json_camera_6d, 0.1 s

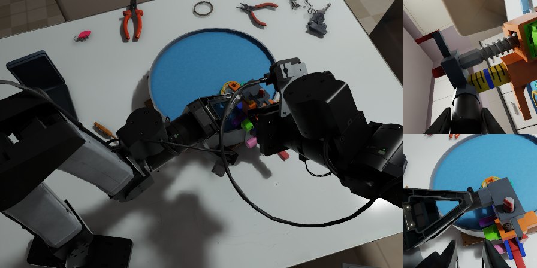R 98 -35 614, -43 -30 85, 90 -26 36, 22. L 56 -61 676, 81 -54 23, -17 16 97, 24. Camera 737, -7 -47 -88
{"right": {"position": [0.098, -0.035, 0.614], "rotation": [-0.116, -0.916, -0.383, 0.896, -0.263, 0.359], "gripper": 0.022}, "left": {"position": [0.056, -0.061, 0.676], "rotation": [0.560, 0.828, -0.036, -0.169, 0.157, 0.973], "gripper": 0.024}}

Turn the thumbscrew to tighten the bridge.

{"right": {"position": [0.098, -0.035, 0.614], "rotation": [-0.117, -0.916, -0.383, 0.896, -0.264, 0.358], "gripper": 0.022}, "left": {"position": [0.057, -0.062, 0.677], "rotation": [0.560, 0.828, -0.036, -0.171, 0.158, 0.973], "gripper": 0.036}}
